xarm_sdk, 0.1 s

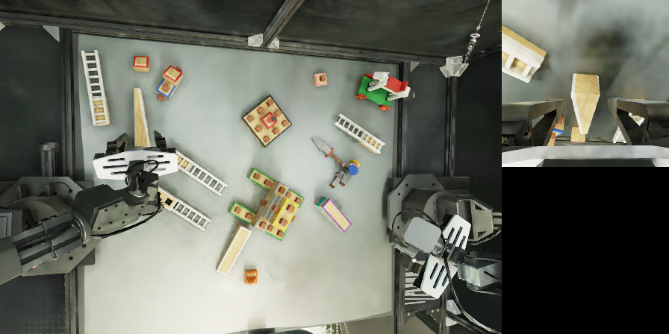R -36 -271 195, -2 2 -100, -86 50 3, 49. L 188 281 33, 50 5 -86, -11 99 -1, 53. Camera 144 198 711, -3 -24 -97, 1 -97 24
right.set_servo_cartesian([-36.3, -270.7, 195.2, 178.5, 0.4, -120.2])
right.set_gripper_position(764)
left.set_servo_cartesian([187.8, 280.5, 33.1, -179.4, 30.2, -173.4])
left.set_gripper_position(833)

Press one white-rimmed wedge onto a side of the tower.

right.set_servo_cartesian([-36.3, -270.7, 195.2, 178.5, 0.5, -120.3])
right.set_gripper_position(783)
left.set_servo_cartesian([193.8, 282.4, 22.4, -179.6, 30.1, -173.3])
left.set_gripper_position(837)
